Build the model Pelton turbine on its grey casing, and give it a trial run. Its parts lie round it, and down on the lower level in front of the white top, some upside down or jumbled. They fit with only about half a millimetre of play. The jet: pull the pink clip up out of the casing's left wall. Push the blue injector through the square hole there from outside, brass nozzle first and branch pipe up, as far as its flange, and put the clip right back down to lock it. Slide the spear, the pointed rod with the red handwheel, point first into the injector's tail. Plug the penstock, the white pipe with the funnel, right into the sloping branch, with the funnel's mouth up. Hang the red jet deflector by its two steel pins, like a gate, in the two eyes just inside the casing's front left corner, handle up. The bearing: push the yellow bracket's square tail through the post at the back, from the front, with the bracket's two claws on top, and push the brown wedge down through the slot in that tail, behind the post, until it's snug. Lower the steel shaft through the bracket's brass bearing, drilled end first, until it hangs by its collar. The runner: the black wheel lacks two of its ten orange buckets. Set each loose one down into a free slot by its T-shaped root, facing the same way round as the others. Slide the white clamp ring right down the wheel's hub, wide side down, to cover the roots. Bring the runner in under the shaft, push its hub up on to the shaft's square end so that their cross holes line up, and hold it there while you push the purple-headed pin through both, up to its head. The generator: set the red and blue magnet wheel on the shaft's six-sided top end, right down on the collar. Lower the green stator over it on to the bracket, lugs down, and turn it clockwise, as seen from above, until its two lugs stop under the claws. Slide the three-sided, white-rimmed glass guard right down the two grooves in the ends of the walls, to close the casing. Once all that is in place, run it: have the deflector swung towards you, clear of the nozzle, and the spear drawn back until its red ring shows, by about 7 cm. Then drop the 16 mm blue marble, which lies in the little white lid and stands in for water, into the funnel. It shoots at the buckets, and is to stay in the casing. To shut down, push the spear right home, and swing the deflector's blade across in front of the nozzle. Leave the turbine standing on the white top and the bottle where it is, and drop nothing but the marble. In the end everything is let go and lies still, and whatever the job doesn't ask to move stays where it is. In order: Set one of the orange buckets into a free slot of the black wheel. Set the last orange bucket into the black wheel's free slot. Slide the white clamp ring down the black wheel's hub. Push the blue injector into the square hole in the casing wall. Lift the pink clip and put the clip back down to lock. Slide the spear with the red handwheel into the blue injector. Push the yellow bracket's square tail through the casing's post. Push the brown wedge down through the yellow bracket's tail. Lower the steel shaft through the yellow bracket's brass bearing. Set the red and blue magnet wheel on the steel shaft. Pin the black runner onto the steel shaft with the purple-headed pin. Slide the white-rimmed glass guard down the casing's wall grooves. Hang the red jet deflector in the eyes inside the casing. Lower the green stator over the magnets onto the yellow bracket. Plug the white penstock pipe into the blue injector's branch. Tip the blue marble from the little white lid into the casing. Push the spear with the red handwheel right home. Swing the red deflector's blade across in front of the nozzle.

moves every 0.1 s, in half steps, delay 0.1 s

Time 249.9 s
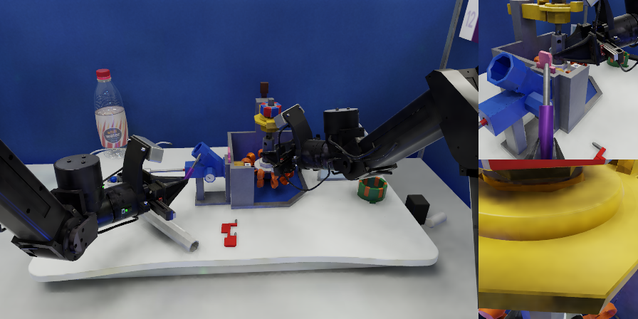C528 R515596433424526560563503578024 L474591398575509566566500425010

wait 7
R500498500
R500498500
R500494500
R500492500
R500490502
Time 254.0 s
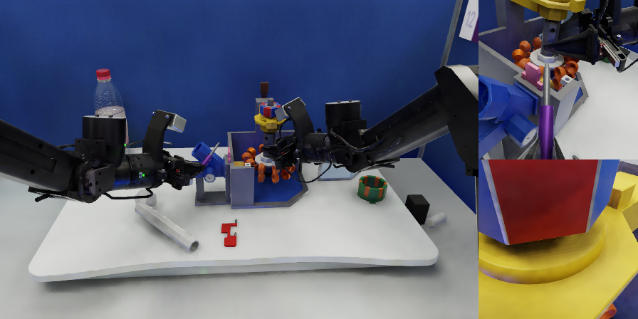C528 R515593433424526560563503578024 L483586403577530557563482424010

L530504508455502511492
L530506508455500513492
L529504510455500513492
L529506510457502513492
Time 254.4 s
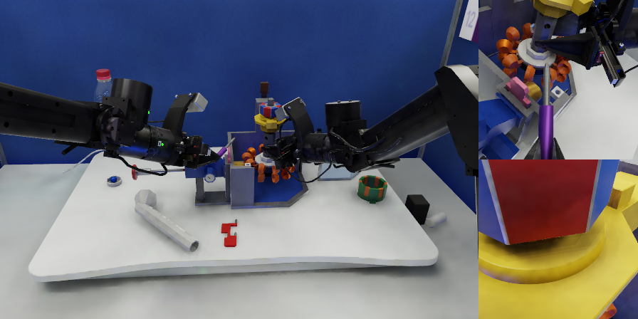C528 R515593433424526560563503578024 L491584408575550544563466430010

L529508510457502513492
L531512512455500511492
L531512514457500509492
L520512505470500506492
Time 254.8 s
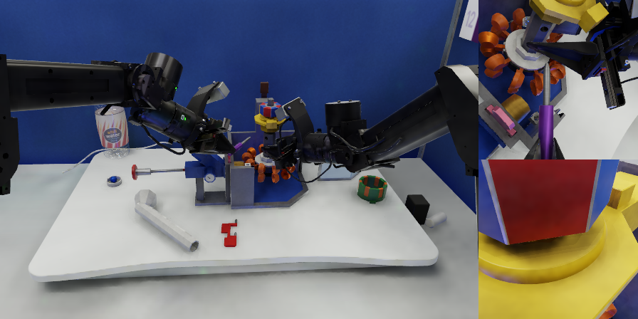C528 R515593433424526560563503578024 L497584412572562531564455438009

L514510501480500505492
L516504507486500503492
L517502511488500503492
L514504507488500503492
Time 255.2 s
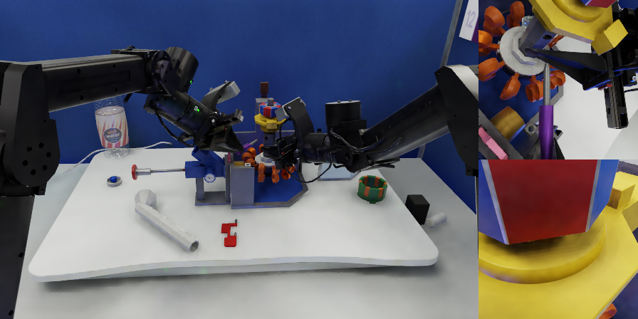C528 R515593433424526560563503578024 L501585416571567523566450444010

L506504498492500502492
L504504498
L508500504
L510500507
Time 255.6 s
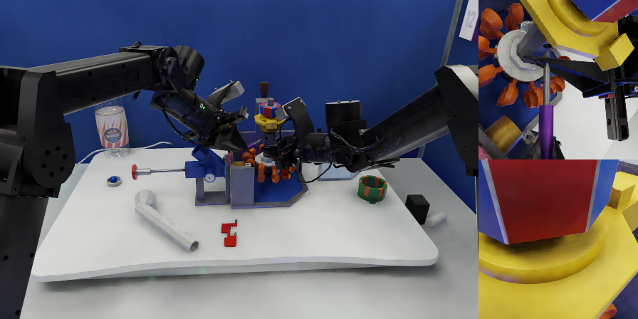C528 R515593433424526560563503578024 L502585417570568522566449445010

L510502507
L508502504
hold
L500502496
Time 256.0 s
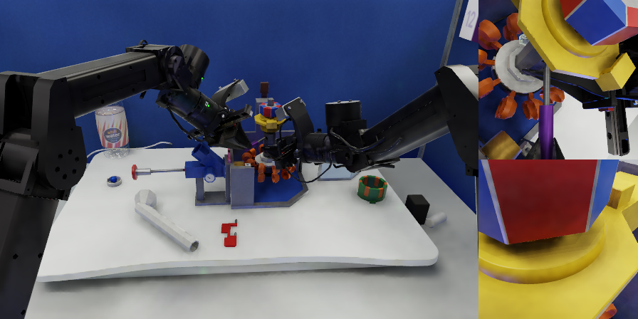C528 R515593433424526560563503578024 L504585419571568521566448445010

L498500496
L498500496
L498502496
L498502496
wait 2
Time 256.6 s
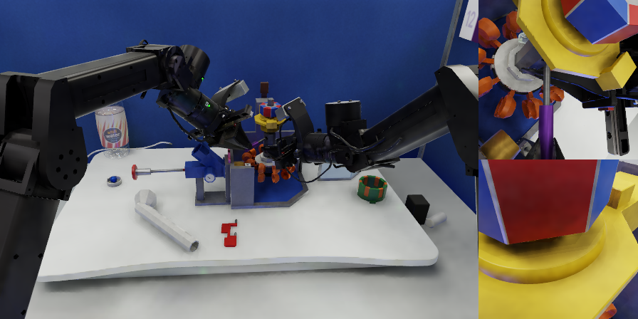C528 R515593433424526560563503578024 L504585418570568521566448446010

hold
hold
L502498502
L504498504
L504500506
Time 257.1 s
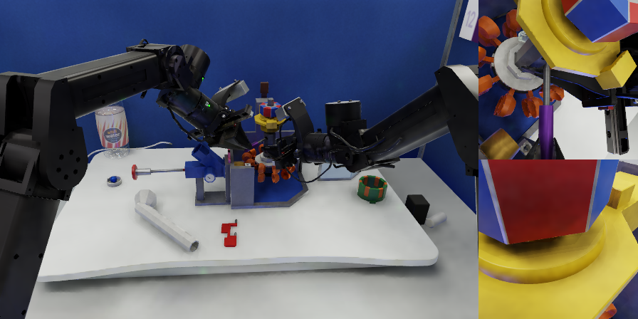C528 R515593433424526560563503578024 L504585419570568521566448446010

L502504504
L502502504
L502500504
L502502504
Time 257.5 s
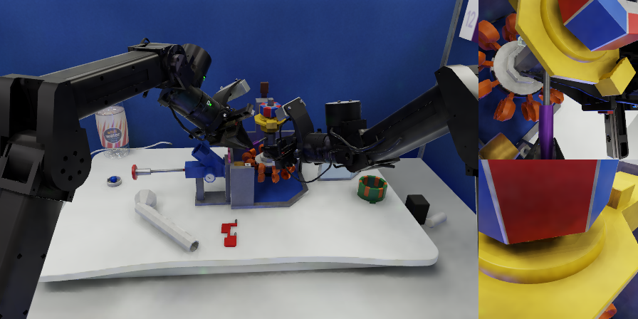C528 R515593433424526560563503578024 L505585419570568521566448446010

L504502504
L504502504
L504502502
L502500504
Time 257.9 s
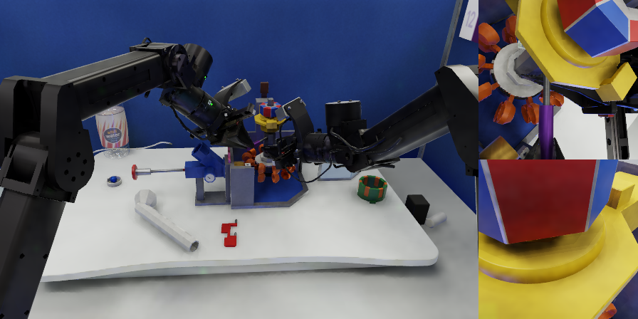C528 R515593433424526560563503578024 L505585420570568521566448446010

L504500506
L506500506
L506500506
L506500506
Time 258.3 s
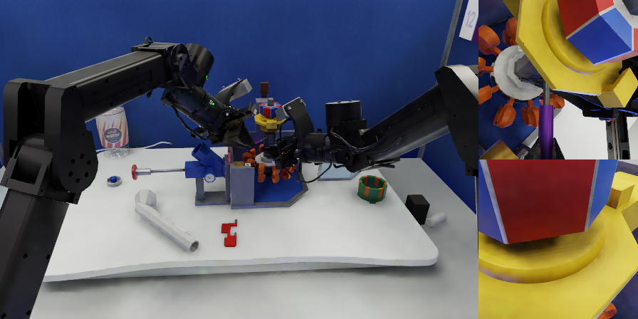C528 R515593433424526560563503578024 L506585420570568521566448446010

L506500508
L509498511
L509500513
L509500511
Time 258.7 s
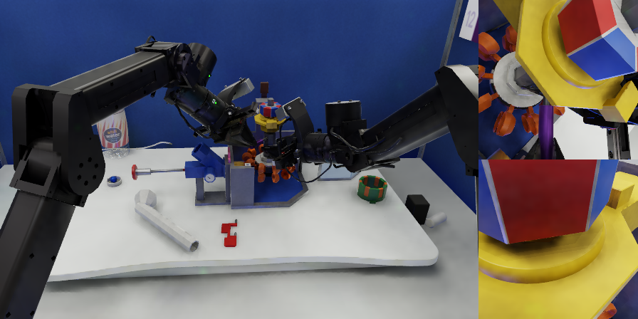C528 R515593433424526560563503578024 L507585422570568521566448446010

L509498511
L509498511
L509500511
L508500508
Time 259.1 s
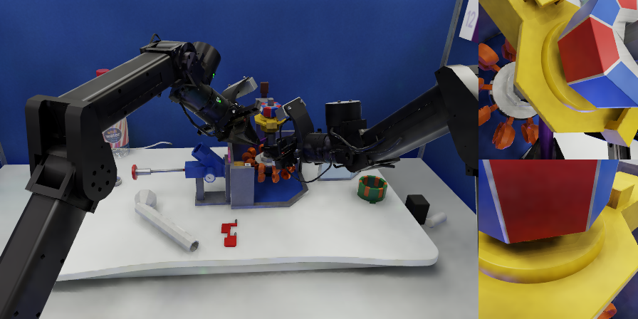C528 R515593433424526560563503578024 L509585424570568521566448446010

L506498506
L504498504
hold
hold
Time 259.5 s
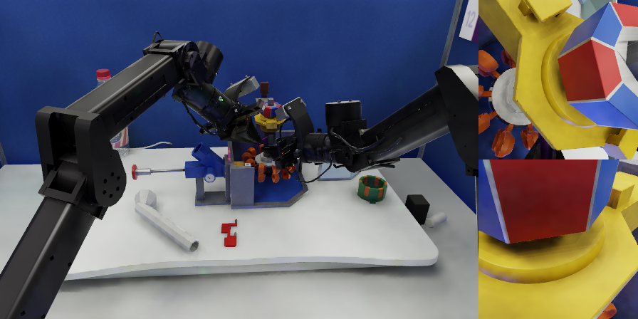C528 R515593433424526560563503578024 L510585425570569520567448446010

hold
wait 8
R500502500500500500516 L500500500500500500516
R500504500498500500516 L500498498500500500516
R511502491498500500513 L486486493500500500512
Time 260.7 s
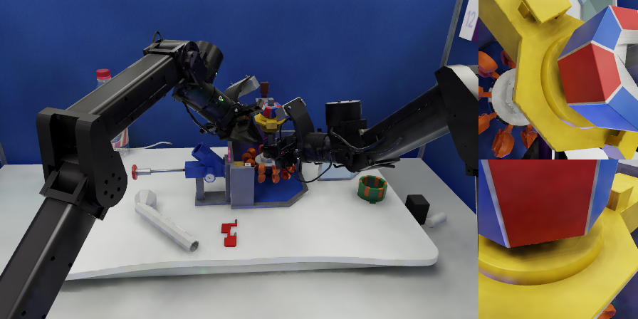C528 R515591433424524560562502578037 L510585426570568521566449446023

R521512481494500498500 L473476488
R519516485494502498500 L475474490
R517518487494502498500 L475474488
R517522485492500496500 L477480489
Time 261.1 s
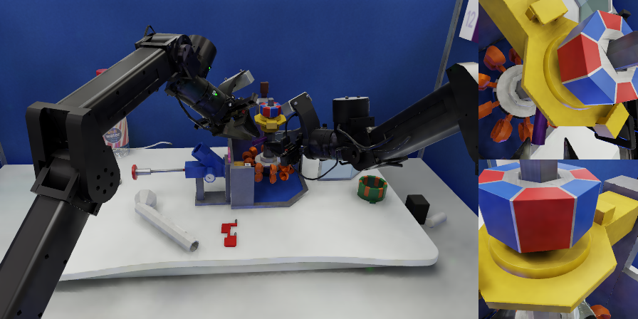C528 R517589431424523560562502578038 L507582425570568521566448446025

R519520487492500496500 L477482487
R515524487492502496500 L479482489
R509528490490502497500 L487486491
R511526491490502497500 L492494494
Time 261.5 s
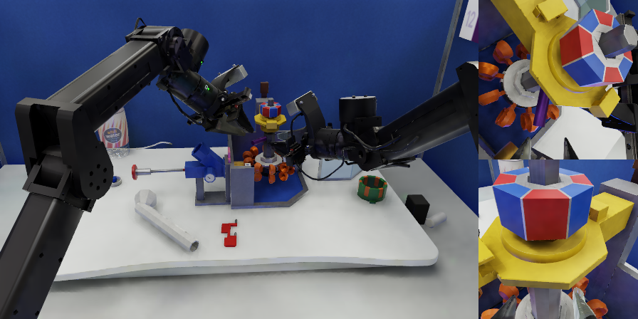C528 R519588429424523560562501578038 L503579424570568521566448446025

R515522489490502497500 L494496494
R517522487490500497500 L494502496
R517526487490500497500 L494504496
R513528487490500495500 L494504496
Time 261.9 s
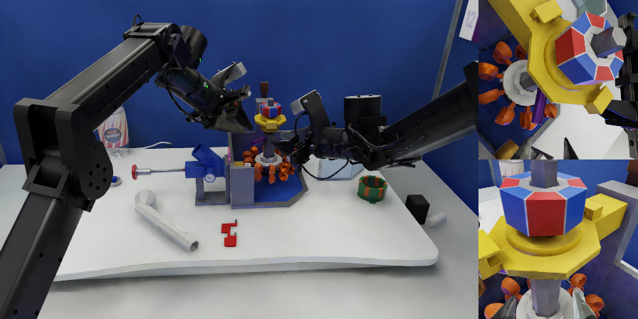C528 R521587428424522561562501578038 L503578423570568521566448446025

R509528490490502495500 L496504498
R504528494490502495500 L498504498
R504530496490502497500
R504530496490502497500
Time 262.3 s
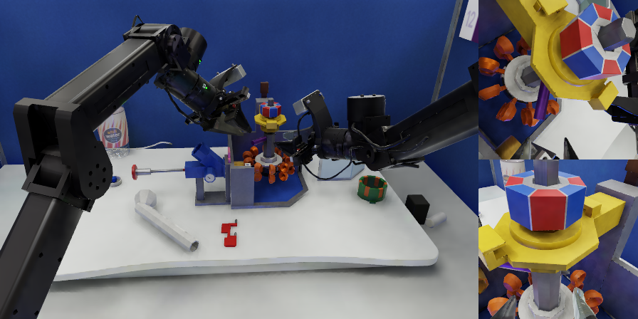C528 R522586427424523560562501578038 L503579423570569520567448446025

R504530496490502497500 L500494500
R504524498492502498500 L500494500
R504518500494502498500 L500494500
R502512500 L500496500
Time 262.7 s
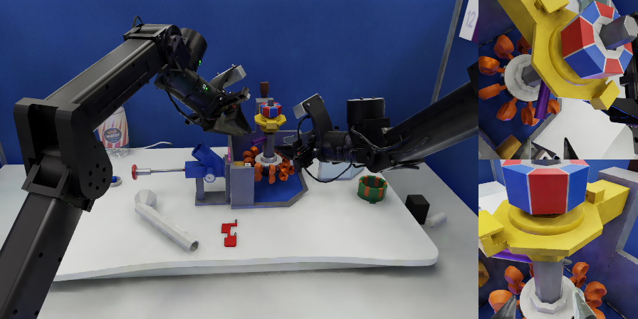C528 R522589426424525560563503578038 L503579423570569520567448446025

R502506500
hold
hold
hold
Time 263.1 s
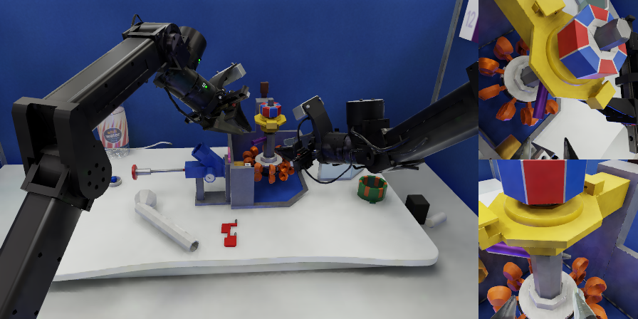C528 R522590426424526560563503578038 L503579423570568521566448446025

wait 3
R525498510492512498482 L494494474497492514516
R551496519486524495482 L487486447494486526516
R569488526482532493490 L486484429496480532508
R570482528482534495500 L483496423494476534500
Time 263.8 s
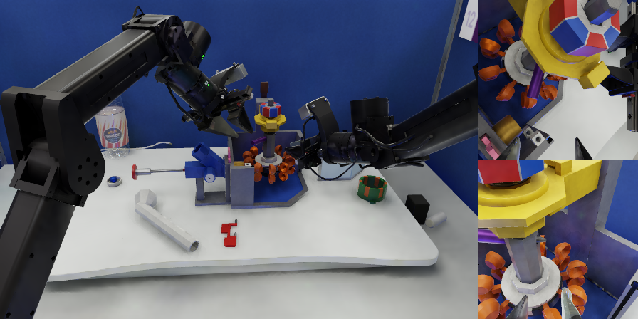C528 R529591429431532565570506571022 L502577416562575522574454450040

R543488517488522497500 L484506459497482524500
R543492515486520497500 L486518465497480522500
R553488519484524495500 L481536451494474526500
R547486517488522497500 L488524459499478520500
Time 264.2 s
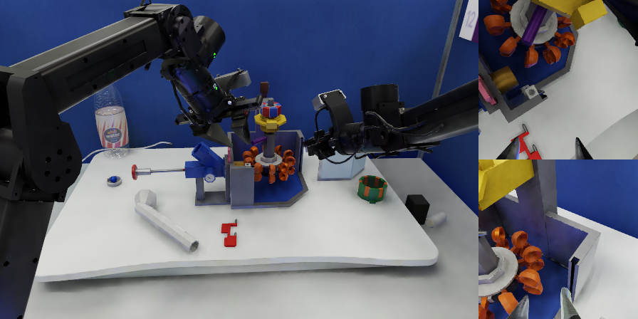C528 R539590433444542572581509558021 L499578405546585526585467460040

R545488515488522497500 L494522464503478516500
R549488517486522495500 L486538459503472520500
R547488517488522495500 L486538461503474520500
R547496515488522495500 L492536461505476516500
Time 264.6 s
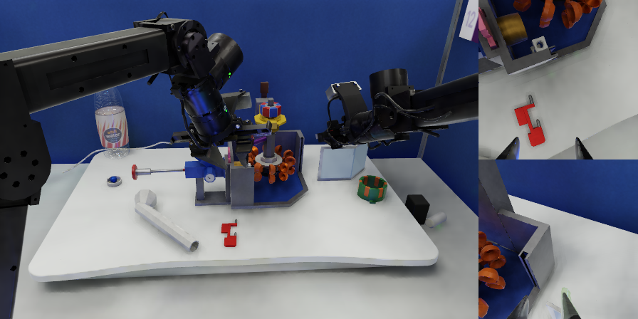C528 R550588437458550576590509543021 L498585393529591531594479472040

R549498515486522495500 L486542459509474517500
R551494517486524495500 L489544457509474517500
R557492519484526495500 L490544459513474515500
R563494522482528493500 L487546457517474515500
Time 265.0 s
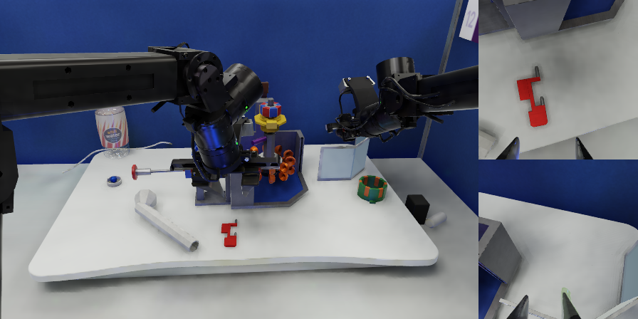C528 R559587440471558576595508529021 L497594384516591538598489484040

R551496515486522495500 L488532469515480513500
R549498513486522495500 L491526481513482509500
R547496515486522495500 L491528489514484507500
R547494513488522493500 L491528487512488507500
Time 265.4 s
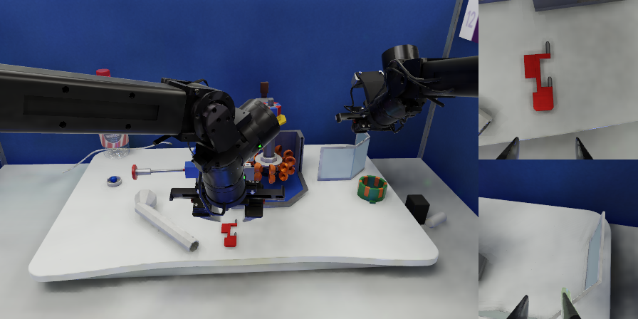C528 R568587444483565574598506517021 L496600378508589544600495492040

R539498512490518495500 L492522502510490505500
R531500512492514498500 L493516514508492502500
R527502512494512498500 L493516516506494504500
R521500509494510498500 L493518514502496504500
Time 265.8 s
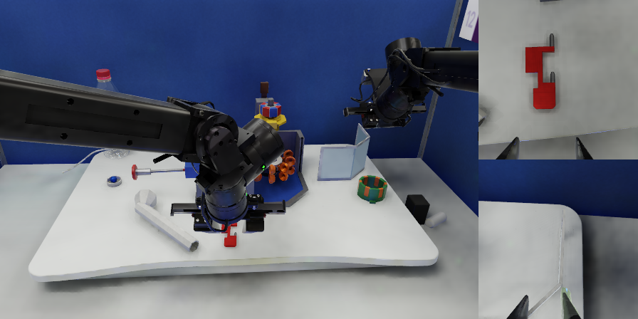C528 R575587446493570571600503506021 L496603377506587548600496495040

R509502511498506500500 L492514508502496506500
R503504510 L492510506
R501504512 L494508504
R501502514 L494506504
